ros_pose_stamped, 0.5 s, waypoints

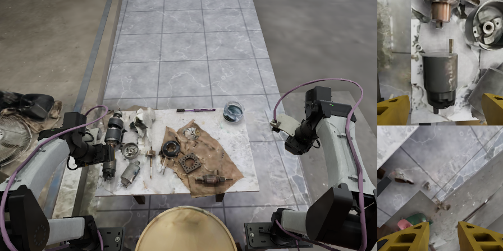R 249 -374 182, 22 -6 -97, 74 -64 21, 25. L 256 299 99, 23 -13 -97, 10 -98 16, 64. Camera -122 -24 846, 57 0 -82, -3 -100 -2
right_pose: {position: {x: 0.2485, y: -0.3738, z: 0.1820}, orientation: {x: 0.900, y: 0.420, z: 0.087, w: 0.074}}
right_gripper: {position: 0.0254}
left_pose: {position: {x: 0.2558, y: 0.2991, z: 0.0991}, orientation: {x: 0.990, y: 0.059, z: 0.110, w: 0.072}}
left_gripper: {position: 0.0642}

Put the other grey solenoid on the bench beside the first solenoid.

right_pose: {position: {x: 0.2483, y: -0.3732, z: 0.1816}, orientation: {x: 0.897, y: 0.426, z: 0.086, w: 0.076}}
right_gripper: {position: 0.0255}
left_pose: {position: {x: 0.2597, y: 0.3002, z: 0.1822}, orientation: {x: 0.992, y: 0.055, z: 0.116, w: 0.011}}
left_gripper: {position: 0.0939}
